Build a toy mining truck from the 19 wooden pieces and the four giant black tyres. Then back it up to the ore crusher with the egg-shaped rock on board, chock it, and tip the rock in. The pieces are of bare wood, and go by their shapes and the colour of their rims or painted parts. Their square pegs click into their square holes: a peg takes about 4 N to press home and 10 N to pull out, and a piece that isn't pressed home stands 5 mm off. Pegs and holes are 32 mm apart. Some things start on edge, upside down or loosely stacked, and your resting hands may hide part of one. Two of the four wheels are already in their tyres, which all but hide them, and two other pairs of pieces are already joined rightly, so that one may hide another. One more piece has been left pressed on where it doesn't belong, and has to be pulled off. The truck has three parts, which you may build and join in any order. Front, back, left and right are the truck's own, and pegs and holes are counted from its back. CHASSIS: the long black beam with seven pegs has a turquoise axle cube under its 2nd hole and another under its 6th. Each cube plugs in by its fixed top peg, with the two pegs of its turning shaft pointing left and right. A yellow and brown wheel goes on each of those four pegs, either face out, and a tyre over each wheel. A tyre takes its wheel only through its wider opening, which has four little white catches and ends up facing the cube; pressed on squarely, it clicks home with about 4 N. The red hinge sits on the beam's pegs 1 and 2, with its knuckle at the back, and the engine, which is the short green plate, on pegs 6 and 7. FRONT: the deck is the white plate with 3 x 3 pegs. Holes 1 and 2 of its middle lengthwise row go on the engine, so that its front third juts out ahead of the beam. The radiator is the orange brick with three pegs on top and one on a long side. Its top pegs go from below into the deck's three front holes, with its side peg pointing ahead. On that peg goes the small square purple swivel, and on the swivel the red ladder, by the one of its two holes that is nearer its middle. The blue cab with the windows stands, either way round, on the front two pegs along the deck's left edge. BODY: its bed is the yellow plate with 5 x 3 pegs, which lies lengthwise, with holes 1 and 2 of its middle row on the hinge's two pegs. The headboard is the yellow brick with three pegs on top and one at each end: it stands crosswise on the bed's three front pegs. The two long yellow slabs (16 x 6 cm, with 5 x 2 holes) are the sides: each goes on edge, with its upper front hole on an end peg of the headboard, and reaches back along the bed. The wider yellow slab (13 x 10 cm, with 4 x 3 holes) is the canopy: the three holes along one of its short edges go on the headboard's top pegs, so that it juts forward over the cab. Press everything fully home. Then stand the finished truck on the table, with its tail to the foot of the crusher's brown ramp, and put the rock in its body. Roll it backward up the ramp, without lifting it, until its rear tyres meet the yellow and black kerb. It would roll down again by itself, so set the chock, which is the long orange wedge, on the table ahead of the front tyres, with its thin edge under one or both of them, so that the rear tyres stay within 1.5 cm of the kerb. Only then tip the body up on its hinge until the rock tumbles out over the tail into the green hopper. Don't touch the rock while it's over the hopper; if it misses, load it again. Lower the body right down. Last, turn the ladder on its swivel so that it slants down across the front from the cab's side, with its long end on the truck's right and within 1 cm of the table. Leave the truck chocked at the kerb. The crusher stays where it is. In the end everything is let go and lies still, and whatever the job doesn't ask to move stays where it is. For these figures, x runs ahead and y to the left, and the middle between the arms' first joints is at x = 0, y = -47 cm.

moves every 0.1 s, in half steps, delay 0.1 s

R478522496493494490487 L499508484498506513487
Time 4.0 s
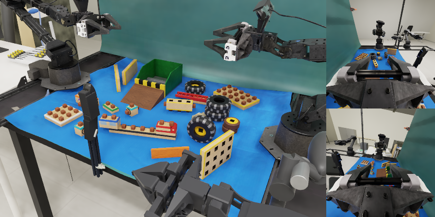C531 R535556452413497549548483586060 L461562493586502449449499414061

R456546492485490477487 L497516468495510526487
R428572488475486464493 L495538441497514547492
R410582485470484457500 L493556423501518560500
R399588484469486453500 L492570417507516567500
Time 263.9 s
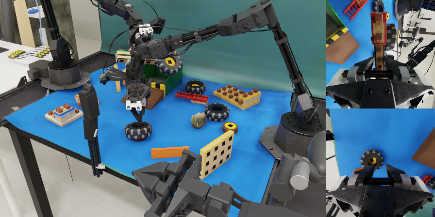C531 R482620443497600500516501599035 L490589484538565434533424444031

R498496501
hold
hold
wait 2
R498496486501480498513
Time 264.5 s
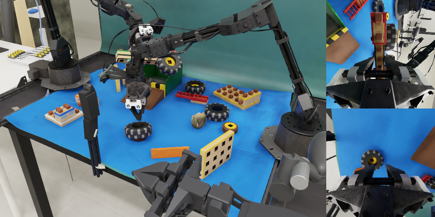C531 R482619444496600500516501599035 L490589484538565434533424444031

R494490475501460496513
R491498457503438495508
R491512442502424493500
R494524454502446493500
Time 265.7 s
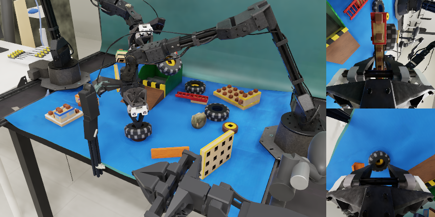C531 R479621436498600501473498596048 L490589484538565434533424444031

R516546497500500492500
R513542496498498492500
R515542495497498490500
R513534496498500492500
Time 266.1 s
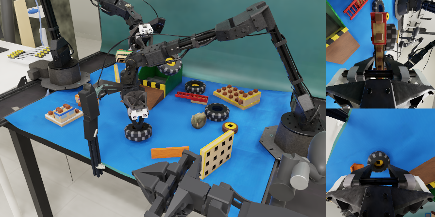C531 R479623436498600501473498596048 L490589484538565434533424444031

R513532496498500492500
R513530496498500492500
R513530496498498492500
R513530496498498492500
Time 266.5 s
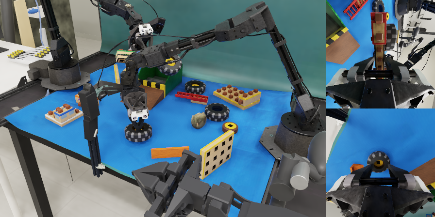C531 R480624436499600501473499596048 L490589484538565434533424444031

R510520497498500494500
R506512498
R506512498
R506512498
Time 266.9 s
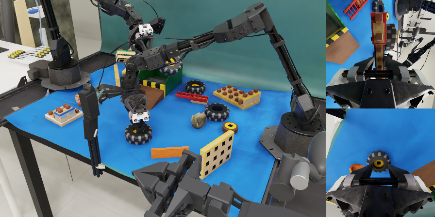C531 R480625436500600500473500596048 L490589484538565434533424444031

R506510498
R506510498
R506510498
R506510498
R506510498
R506510498
R506510498
R506510498
R506510498
R502496499499500498495
R501482502500500500495
R497478518500504500500
R491472532501508502500
R487474533501508504500
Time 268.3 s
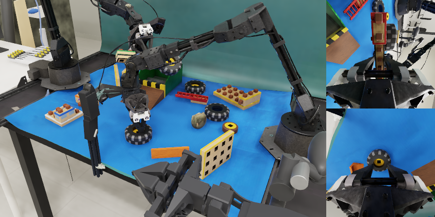C531 R481624437502600500474501597044 L490589484538565434533424444031

R486488531501508504500
R487496527501508504500
R487496521501506504500
R488498514502504506500
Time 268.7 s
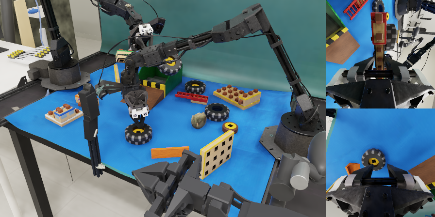C531 R481625441502600500478501598044 L490589484538565434533424444031

R488500508
R489504503
R495506504
R497506503
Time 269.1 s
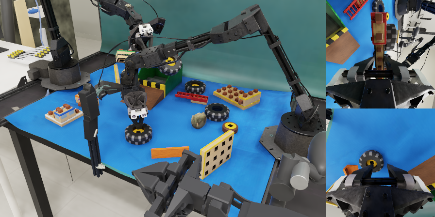C531 R479627442500600500478500598044 L490589484538565434533424444031

R499506502
R497502503
hold
R499496502
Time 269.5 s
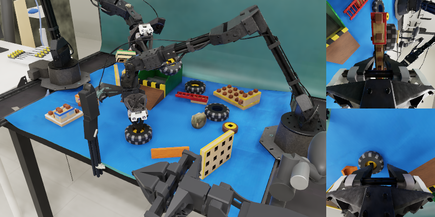C531 R479628442500600500478500598044 L490589484538565434533424444031

R499494502
R499494502
R499496502
R499496502
R499496502
R498496501
R498496501
R498496501
R498496501
R498496501
R498496501500500500460
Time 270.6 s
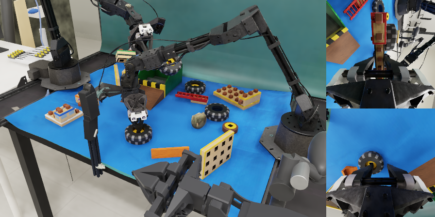C531 R479628442500600500479500598044 L490589484538565434533424444031

R498496501500500500460
R498496501500500500471
R498498501500500500476
R498498501500500500476
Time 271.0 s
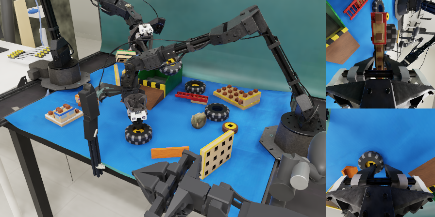C531 R479628442500600500479500598025 L490589484538565434533424444031

R498498501500500500476
R496498499
hold
hold
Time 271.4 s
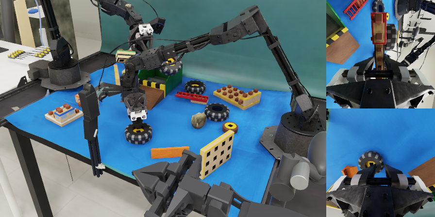C531 R479628442500600500479500598025 L490589484538565434533424444031

hold
hold
R502468501502500501490
R501434504
R512388526519500513490
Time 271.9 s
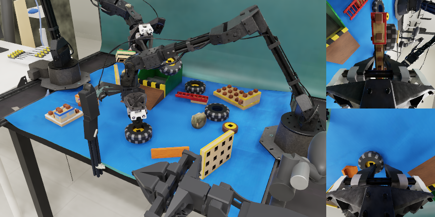C531 R480626443502600501479500598025 L490589484538565434533424444031

R518352547532502524490
R530342560542502529490
R537348562544502529490
R538354564546500528490
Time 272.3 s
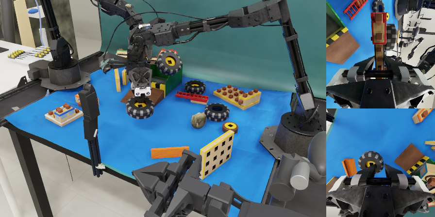C531 R483600452487597522482476595025 L490589484538565434533424444031

R540354565546500528490
R539354566547502530490
R541354567547502530490
R533388553538502522490
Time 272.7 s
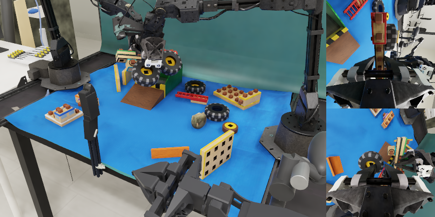C531 R489571464469581549490446584025 L490589484538565434533424444031

R527418540527502515490
R515460523515502508490
R508486512507500502490
R506498505
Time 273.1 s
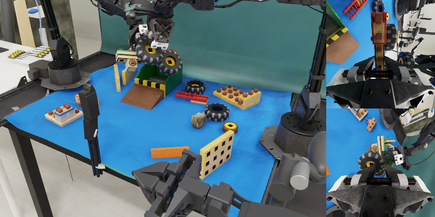C531 R491564468465575556494439579025 L490589484538565434533424444031

R505500503
R503500503
R503500503
hold
hold
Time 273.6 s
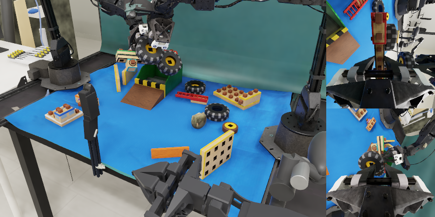C531 R491564468465575556493438578025 L490589484538565434533424444031

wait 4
R487500498
R472502498501502502490
R452506500
R438514502498504501490
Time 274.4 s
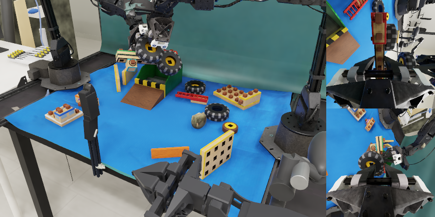C531 R487564469465574557495438578025 L490589484538565434533424444031

R443524507
R457528511
R467528514
R478518509
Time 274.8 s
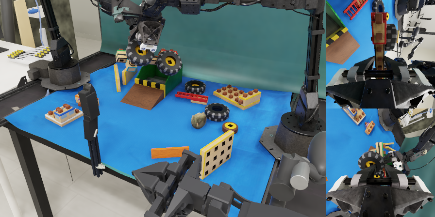C531 R482567470466575557495438578025 L490589484538565434533424444031

R483518511
R483518511
R483520513
R484518511
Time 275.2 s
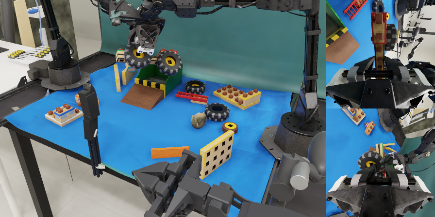C531 R480570472466575557495438578025 L490589484538565434533424444031

R486516508
R486512508
R487512506
R489510503
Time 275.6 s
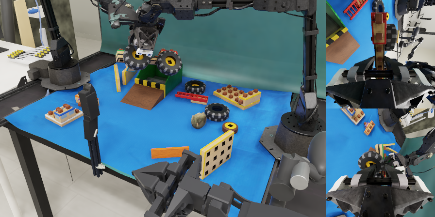C531 R480571474466575557495438578025 L490589484538565434533424444031

R490508503
R489508503
R489508503
R490508503
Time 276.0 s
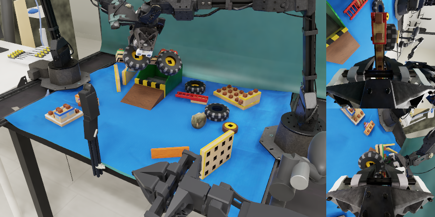C531 R479572474466575557495438578025 L490589484538565434533424444031

R490506503
R490506503
R490506503
R492506500
R494506500
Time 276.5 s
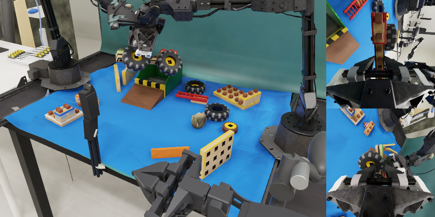C531 R479572474466575557495438578025 L490589484538565434533424444031

R496502501
hold
hold
hold
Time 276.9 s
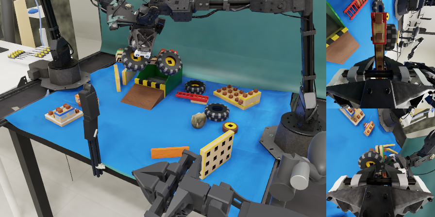C531 R478573474466575557495438579025 L490589484538565434533424444031

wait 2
R498502501
R499502502
R499502502
R499502502
R499502502
R500502500
R499502502
R499504502
R499506502
